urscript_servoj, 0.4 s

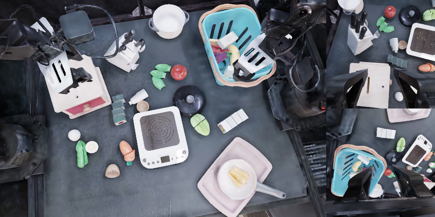R joints -25 -24 33 9 78 -148, 67 -234 189, -13 10 -99, -52 84 15, 49. L joints 21 -21 24 2 63 4, 125 168 241, 16 -35 -92, -96 -28 -6, 48. Camera -124 20 702, 24 -5 -97, -17 -99 1
servoj([-0.4345, -0.4195, 0.5732, 0.1652, 1.3648, -2.5770]) # right
rq_move(45) # right
servoj([0.3640, -0.3645, 0.4250, 0.0330, 1.1069, 0.0731]) # left
rq_move(48) # left

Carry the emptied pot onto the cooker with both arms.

servoj([-0.8085, -0.1313, 0.2566, 0.2399, 1.4320, -2.7305]) # right
rq_move(42) # right
servoj([0.6318, 0.0807, -0.0964, -0.2061, 1.2840, 1.0309]) # left
rq_move(39) # left
